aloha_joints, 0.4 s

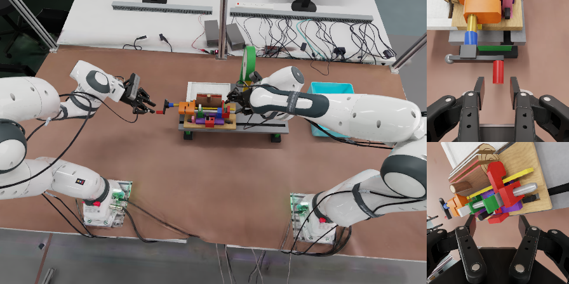R joints 38 -5 8 -137 49 156 30, 391 -74 276, 12 57 -81, -36 -74 -57, 64. L joints -13 -16 1 -152 -57 132 117, 394 310 223, 2 -64 -77, -100 -3 0, 33. Camera -163 -22 1113, 41 2 -91, 7 -100 1
[-0.219, -0.276, 0.015, -2.658, -1.003, 2.295, 2.048, 0.38, 0.669, -0.093, 0.147, -2.385, 0.849, 2.715, 0.529, 0.73]

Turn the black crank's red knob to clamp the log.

[-0.219, -0.278, 0.015, -2.659, -1.003, 2.295, 2.047, 0.37, 0.686, -0.120, 0.203, -2.412, 0.534, 2.822, 0.311, 0.73]
